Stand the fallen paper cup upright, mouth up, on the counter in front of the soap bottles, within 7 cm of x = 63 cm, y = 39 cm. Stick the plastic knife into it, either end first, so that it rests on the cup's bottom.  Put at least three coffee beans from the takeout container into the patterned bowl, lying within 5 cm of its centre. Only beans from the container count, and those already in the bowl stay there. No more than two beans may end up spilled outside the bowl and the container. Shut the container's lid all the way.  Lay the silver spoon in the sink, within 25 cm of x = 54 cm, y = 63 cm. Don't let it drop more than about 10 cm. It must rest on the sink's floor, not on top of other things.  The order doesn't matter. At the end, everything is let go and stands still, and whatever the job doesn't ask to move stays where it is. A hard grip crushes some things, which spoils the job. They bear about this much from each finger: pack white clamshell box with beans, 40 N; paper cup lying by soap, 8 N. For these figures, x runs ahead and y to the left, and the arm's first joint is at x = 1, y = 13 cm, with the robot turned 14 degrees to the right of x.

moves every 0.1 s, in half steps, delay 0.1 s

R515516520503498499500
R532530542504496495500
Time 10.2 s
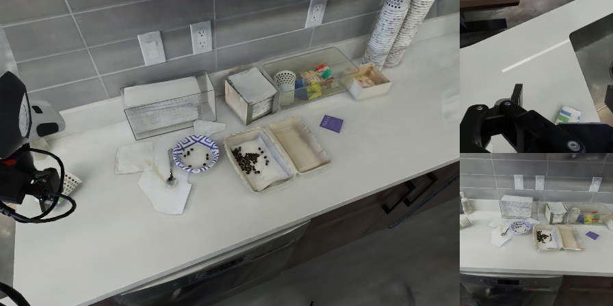C553 R403629312474594480403475506089e472558218

R547544562507494494500
R542538553504496495500
R545540558504496495500
R547540562505494493500
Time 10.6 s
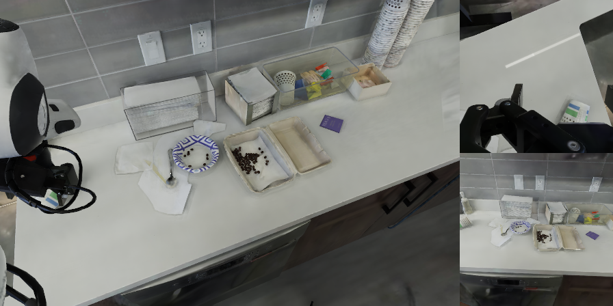C553 R407634318476595481403476504089e471557221

R553544569508492492500
R541534552507494494500
R542536555507494494491
R546538559507494494491
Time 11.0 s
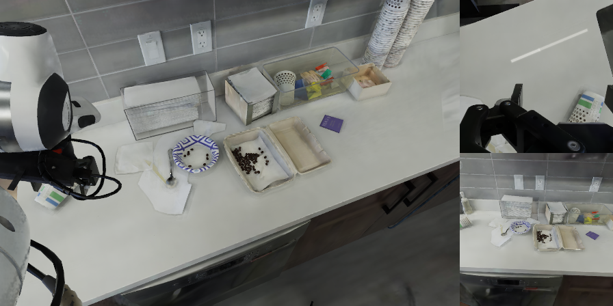C553 R413640326479596483402479501088e469556227

R555544569508494492493
R544534554505494493500
R545536557505494493500
R546538561507494494500
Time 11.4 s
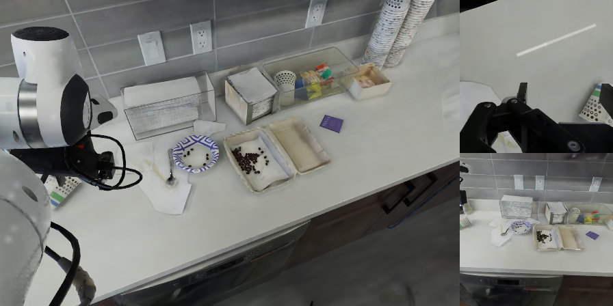C553 R420646333482597485402482499080e468555232

R552540570508492492500
R541530557506494496500
R544532560504494495500
R546534565507492494500
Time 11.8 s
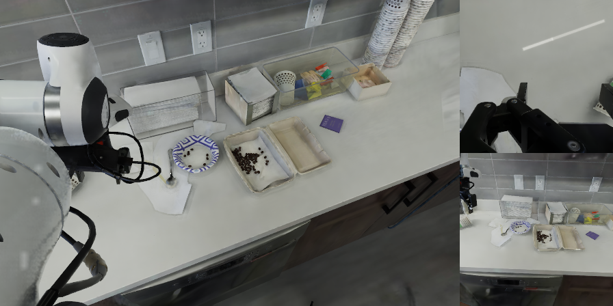C553 R426652340485598487401484496080e467554238

R553538575508492492500
R539528560505494493500
R542530564505494493500
R544534569507492494500
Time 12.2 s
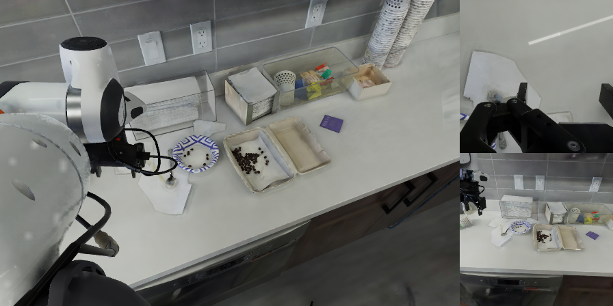C553 R432658348487599490401487494080e467554244

R552540577508492492500
R542530559505494493500
R545532563505494493490
R547534568505492493490
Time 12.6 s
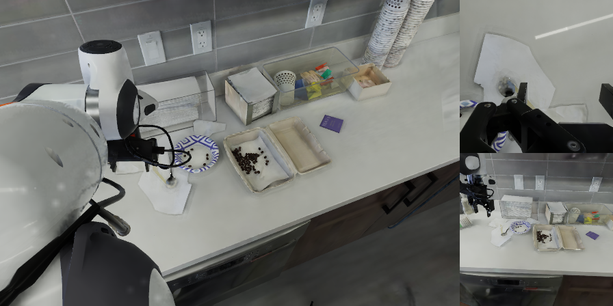C553 R438664356490599492401489491079e466555251

R554538578508492492493
R543530562505494493500
R544534565505494493500
R545536567507492494500
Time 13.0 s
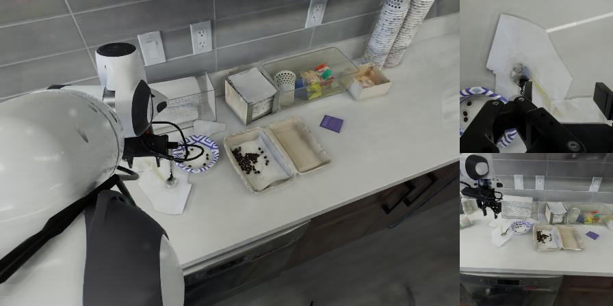C553 R444670364493600494401492488070e466556259

R549538573508492492500
R543530562505494493500
R539528556505494493500
R534522552504494495500
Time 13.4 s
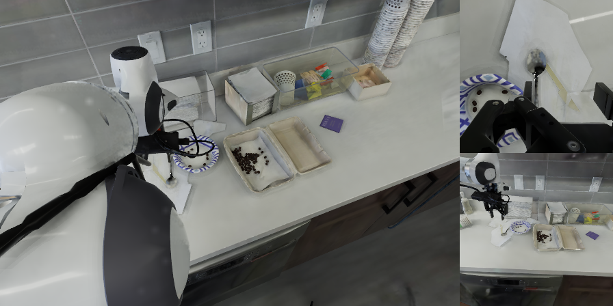C553 R449675371495600496401495486070e466558266

R531518548504494495500
R531514544504494495500
R526512540504496495500
R524510534504496495500
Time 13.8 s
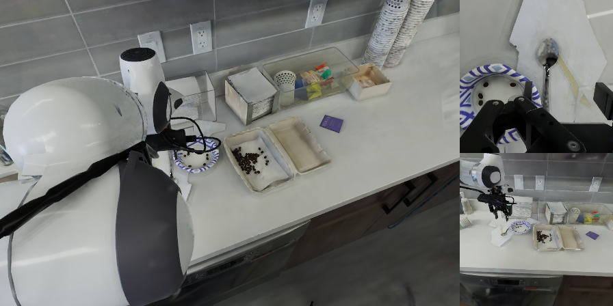C553 R453679376497600498401496484070e467560271

R521508531504496495500
R520506528504496495500
R520506528503496497500
R520506528
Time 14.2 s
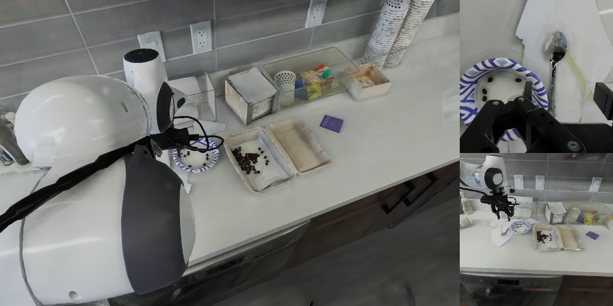C553 R454680379498600499401498484070e467561273

R520502524
R517500521
R513498516
R511496516
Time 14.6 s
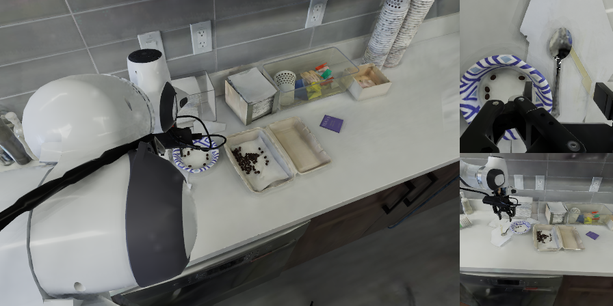C553 R456682380498600499401498483070e467561275

R510496513
R510496513
R508498508
R505500504
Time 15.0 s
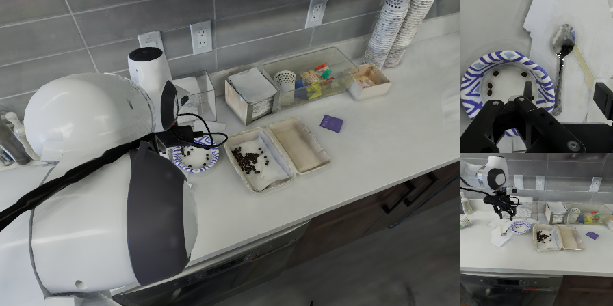C553 R457681381498600500402498483070e467562275

hold
hold
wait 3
R494522478501500498491
R490542458501502498491
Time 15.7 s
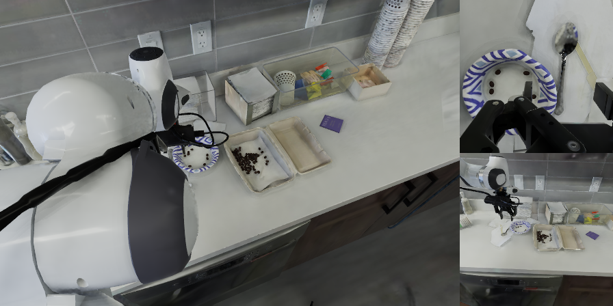C553 R457681382499600500402499482069e467562276

R487546453500502500493
R483556443500504500492
R482558440500504500492
R482562446500504500493
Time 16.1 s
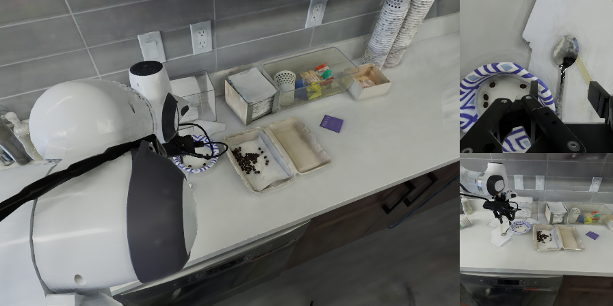C553 R457688377499600500402499481055e467562276

R485564454
R487560468
R492558479
R493550486
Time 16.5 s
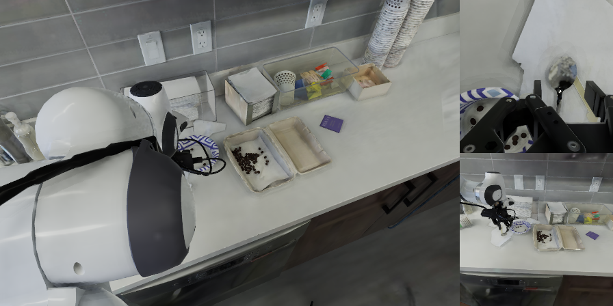C553 R455697372499600500402499481052e466563277

R493542491
R492530492
R492522492501506498500
R493512491501506498500
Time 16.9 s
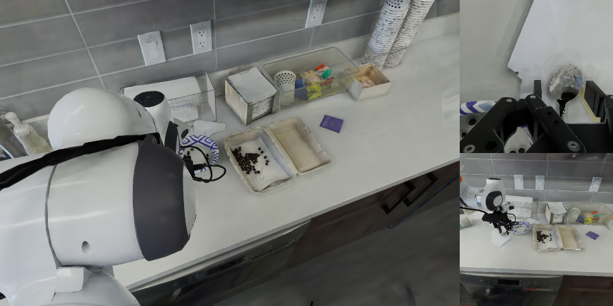C553 R455704372499600500402499481052e466564281

R493506491
R493502491
R495500491
R495500491500504500460
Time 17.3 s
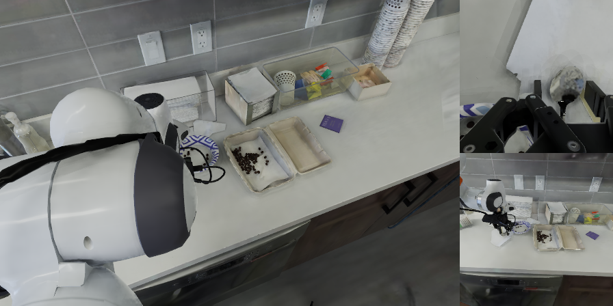C553 R455705372499600500402499482052e466565282

R495500491500504500460
R497498492500502500460
R499498493500502500462
R500496496500500500465
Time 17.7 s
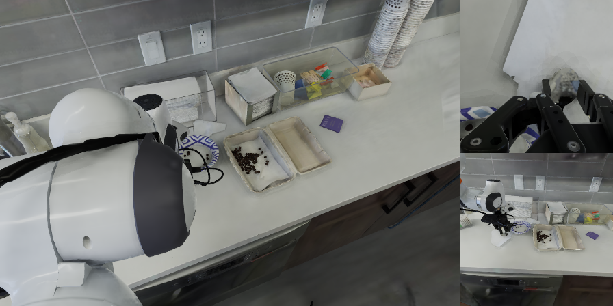C553 R454705371499600500401499483035e466565282

R500496496500500500465
R500496496500500500465
R500496496
R500496496
R501496498
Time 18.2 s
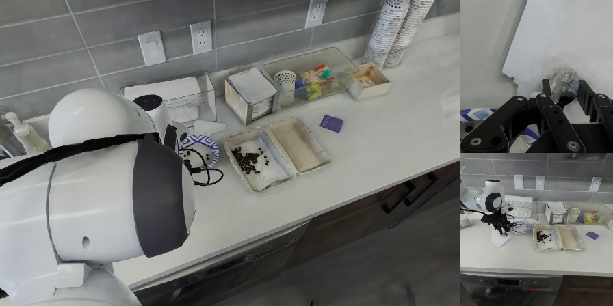C553 R454705371500600500401499484035e466565281

hold
R494482499
R488470502
R476436500
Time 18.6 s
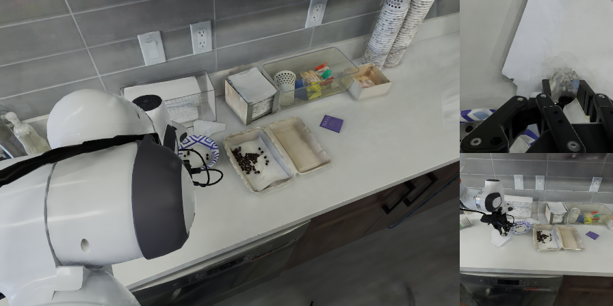C553 R454704371499600500401499483035e466564280

R467410495
R459386493
R457372494
R469404496
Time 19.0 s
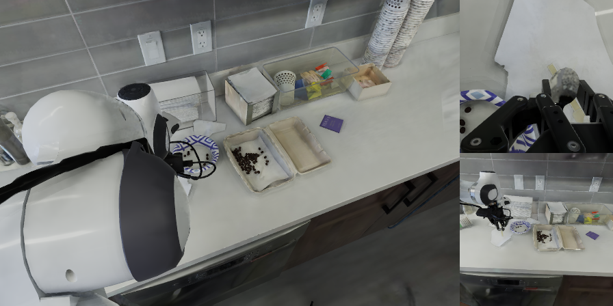C553 R449693371500600501401500483035e465561274

R484442497
R496478498
hold
R499506502
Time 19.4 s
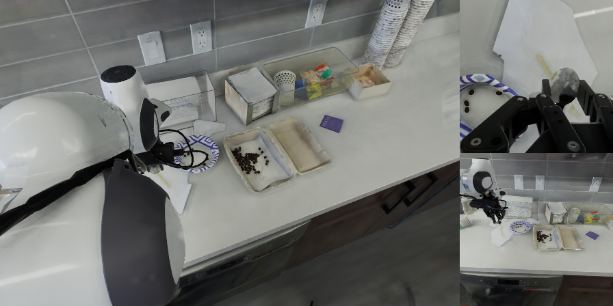C553 R446683370500600502401500483035e465558267

R500506504
R499504508
R498502510
R498500510
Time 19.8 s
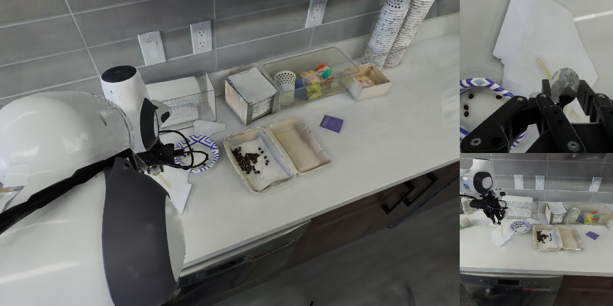C553 R447683369500600500401500483035e465559267

R499500506
hold
hold
hold
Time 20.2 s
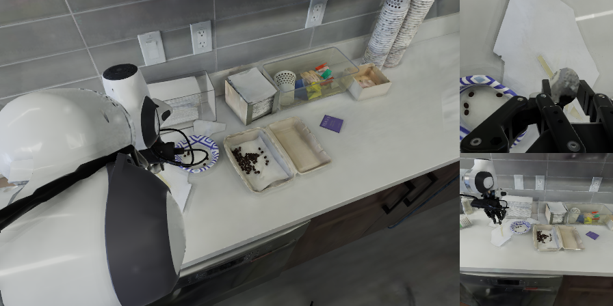C553 R447684371500600500401500484035e465559269

hold
hold
R471490492499500502490
R443480486497502501490
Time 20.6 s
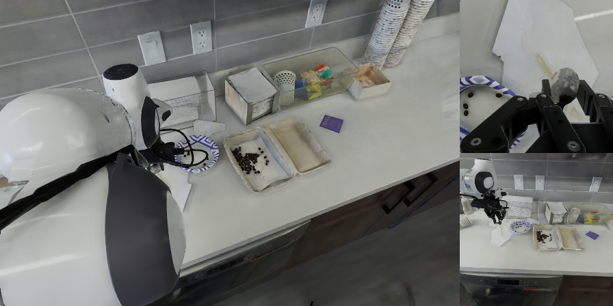C553 R446684371500600500401500484035e465559269

R417472482496504500490
R425474483
R422472484498506499490
R423470482496508498490
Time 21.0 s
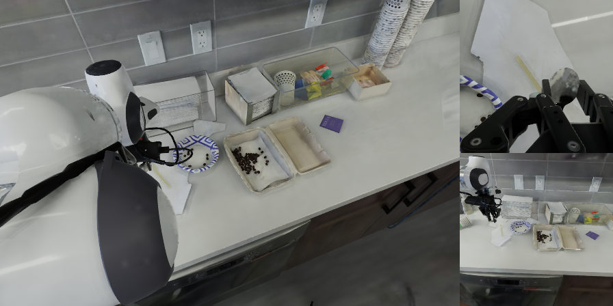C553 R437681369499600498401499485035e463559268

R415468479496510498490
R431472483496508498490
R428474484498508499490
R425474483496508498490
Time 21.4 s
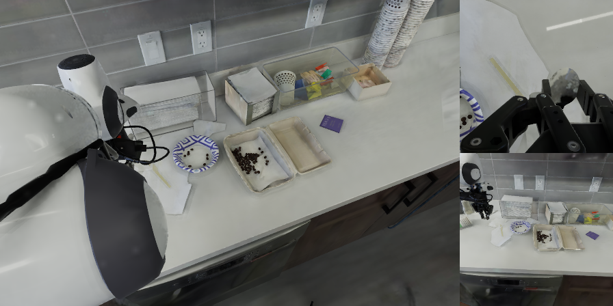C553 R425677366499600496401499488035e461559268

R417472482496508498490
R430478485496508498490
R425480487496508498490
R423482487496508498490
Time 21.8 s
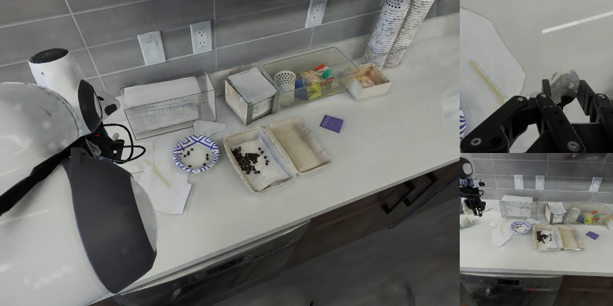C553 R415673364499600494401499490035e460559267

R412482486494510499490
R426488490496508500490
R422490488496508498490
R420490488494508498490
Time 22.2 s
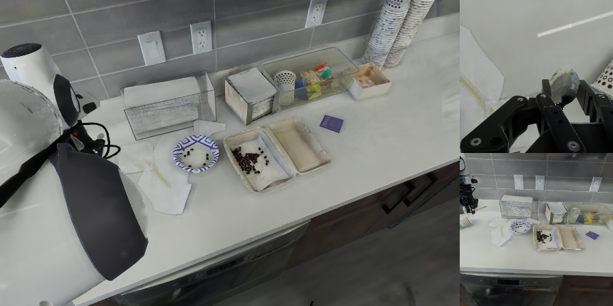C553 R404670361499600492400498493035e457560269

R409490483494510498490
R427492488496508498490
R422496488496508498490
R419498487496508498490
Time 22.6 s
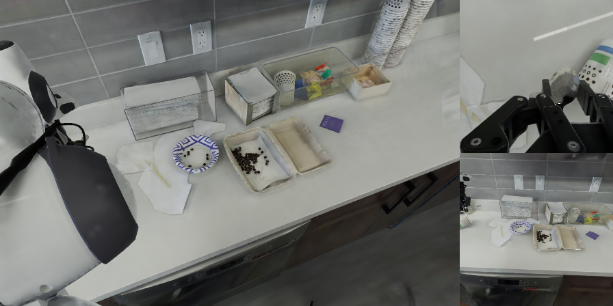C553 R392668358499599490400499496035e454561271

R409498483494508498490
R425498487496508498490
R421502486496508498490
R419504485496508498490
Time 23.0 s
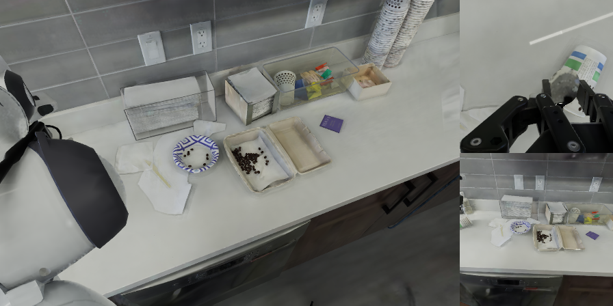C553 R381667355499599488400499498035e451563274

R410504481496506498490
R426506485498506499490
R422508484498506499490
R420510483496506498490
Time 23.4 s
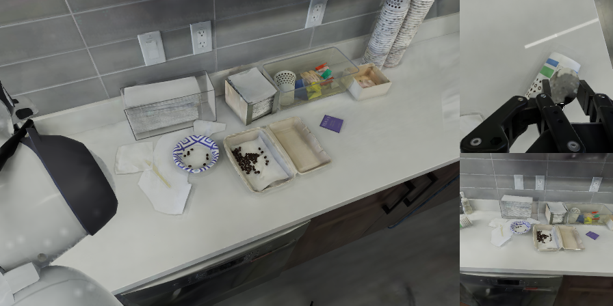C553 R369667352498599486400498500035e447566276

R411512479497506497490
R426512485499506497490
R424514485499506497490
R422516484499506497490
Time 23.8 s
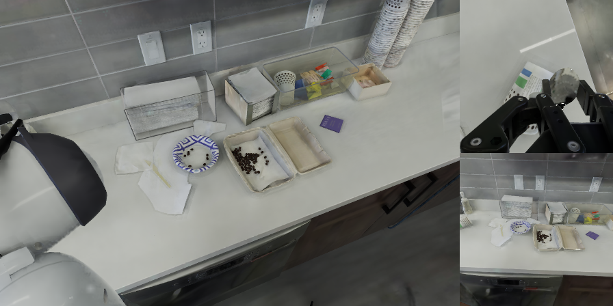C553 R358668348497599484400498502035e443569279

R414516483500506496490
R429514487500506496490
R425516487500506496490
R422518488500506496490
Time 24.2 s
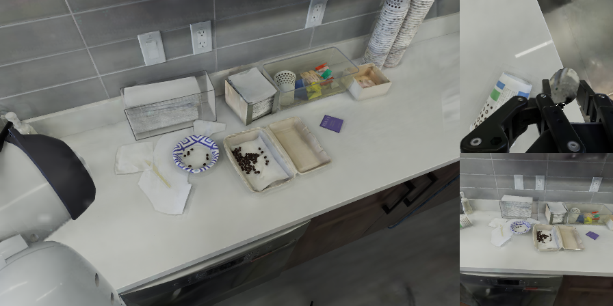C553 R347669344497598482400497503035e437573282

R414520487502506496490
R430518492502504494490
R428524491502504494490
R424530489502506494490
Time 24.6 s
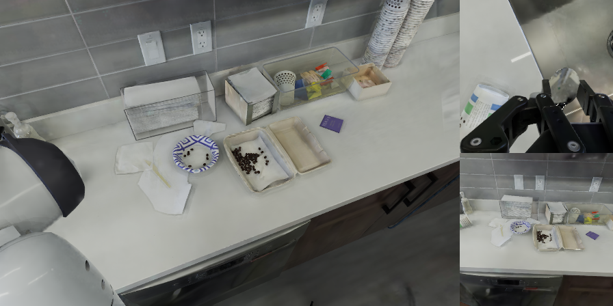C553 R336671340496598480400497505035e432578284

R416534488502506496490
R431530492502506494490
R435542494502506494490
R436554497502506494490
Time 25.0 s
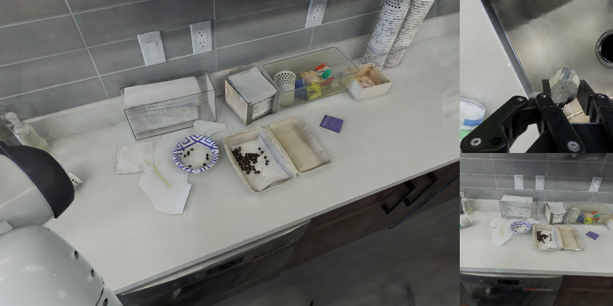C553 R326675337496598479400497507035e425584286

R432566497502506496490
R445556500503504497490
R454566502504504495490
R459574504506504496490
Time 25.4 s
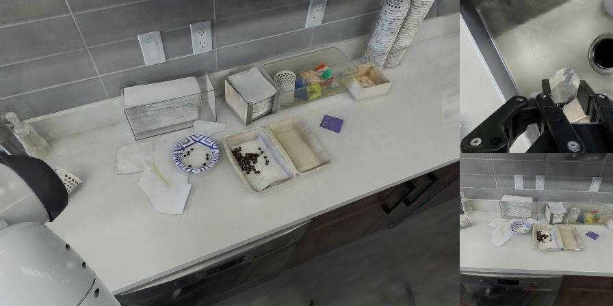C553 R317683334496597477400498508035e419592288

R461586505508504497490
R466572509508504497490
R473580512510504498490
R478584517509504499490
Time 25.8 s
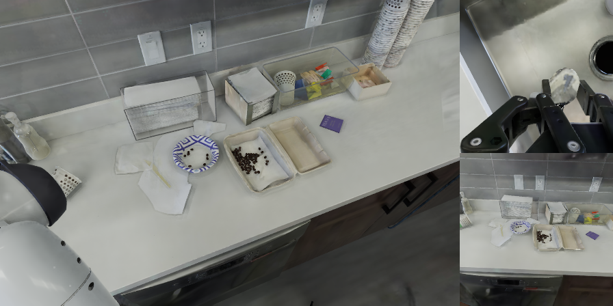C553 R314693332497597475400499508035e415599290

R482594516511502500490
R487578516511502500490
R487582514509502499490
R489586515509502499490
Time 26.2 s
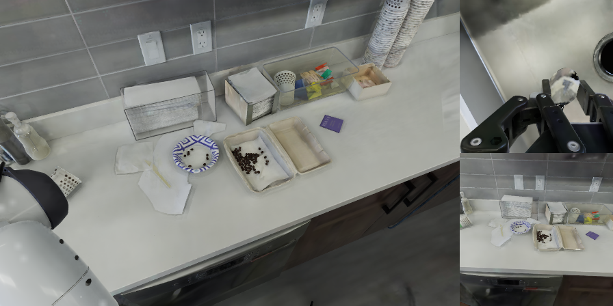C553 R312705332497597475400499509035e413605291

R489594515512500498490
R489574515511500500490
R489578515511500500490
R489582515509498499490
